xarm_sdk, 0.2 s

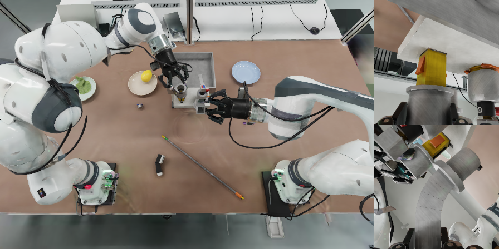R 227 -32 390, 19 97 -18, -64 -1 -76, 31. L 338 51 333, -74 -41 -53, 51 -86 -4, 49. Camera -54 20 937, 35 1 -94, -1 -100 -1
right.set_servo_cartesian([227.0, -32.0, 389.5, -102.9, 38.3, -19.2])
right.set_gripper_position(308)
left.set_servo_cartesian([337.8, 51.2, 333.4, -175.5, 58.1, 34.4])
left.set_gripper_position(491)

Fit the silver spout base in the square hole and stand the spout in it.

right.set_servo_cartesian([226.8, -31.7, 389.8, -102.8, 38.4, -19.0])
right.set_gripper_position(0)
left.set_servo_cartesian([337.2, 49.4, 330.4, -176.2, 58.4, 33.7])
left.set_gripper_position(86)
